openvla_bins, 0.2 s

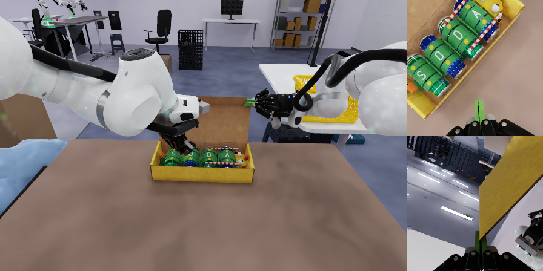R 168 -124 866, -100 -2 2, -3 86 -51, 4. L -59 62 698, 21 66 72, 75 36 -55, 0. Camera 595, 1 -84 -54

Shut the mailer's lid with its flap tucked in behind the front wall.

127 138 111 186 129 127 0 128 128 128 128 128 128 1
